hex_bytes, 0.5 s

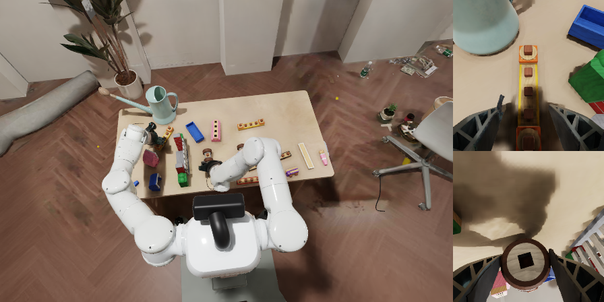R -119 1265 602, -30 69 66, -95 -26 -16, 51. L -399 1242 730, 22 86 45, 90 0 -43, 51. Camera 1304, -2 89 46, 100 2 0

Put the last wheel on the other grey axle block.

8277F28307FB7FE80ADE08008008008008008005F7
